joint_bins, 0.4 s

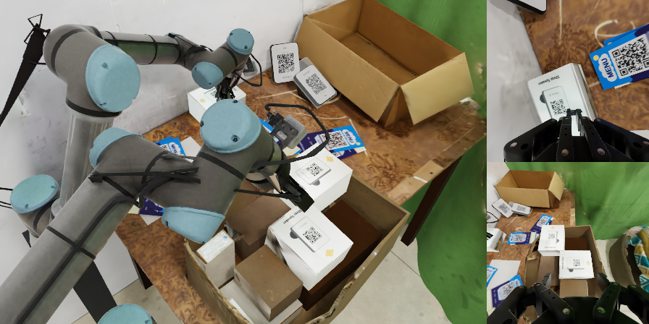R joints -71 -55 -111 -77 83 -164, 379 -269 431, 47 2 -88, 2 -100 -1, 88. L joints -79 -117 -93 -55 112 -147, 646 314 118, 0 38 -93, -35 -87 -35, 13. Camera -18 -615 1126, 41 50 -76, 77 -63 0

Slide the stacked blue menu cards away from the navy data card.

128 128 128 128 128 128 255 128 129 130 124 128 128 78
